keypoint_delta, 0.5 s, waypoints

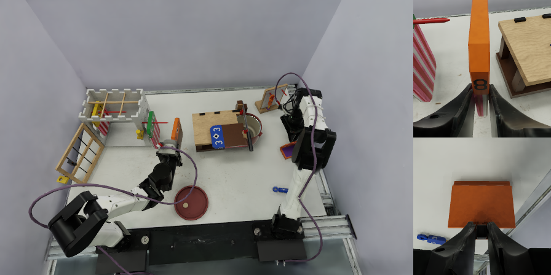R 388 911 508, 1 100 -4, 95 0 31, 12. L -133 819 422, 11 7 99, 99 -2 -10, 14. Camera 995, -1 87 49, 100 1 0

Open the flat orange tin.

R500500500512500504488500496 L499513535468497505496496499
